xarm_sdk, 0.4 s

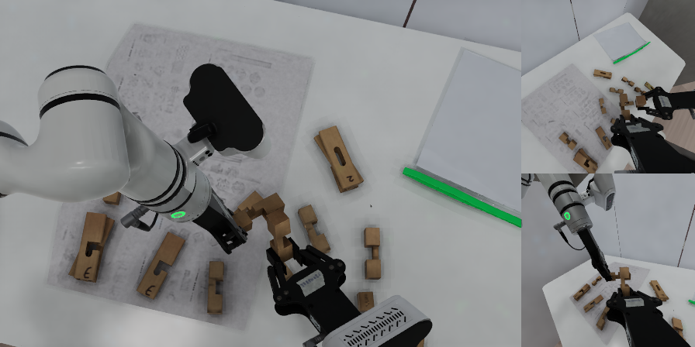R 302 -7 160, 58 68 -45, 69 -70 -16, 19. L 315 60 181, 6 -27 -96, -67 -73 16, 19. Camera 157 -17 949, 28 7 -96, 26 -97 0
right.set_servo_cartesian([301.5, -6.7, 160.0, -159.9, -61.4, 26.7])
right.set_gripper_position(259)
left.set_servo_cartesian([314.8, 60.2, 180.6, 170.7, -13.0, -40.5])
left.set_gripper_position(260)

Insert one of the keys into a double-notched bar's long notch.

right.set_servo_cartesian([306.0, -3.9, 160.0, -160.0, -61.5, 26.5])
right.set_gripper_position(0)
left.set_servo_cartesian([314.5, 58.1, 183.1, 170.6, -13.0, -41.3])
left.set_gripper_position(0)
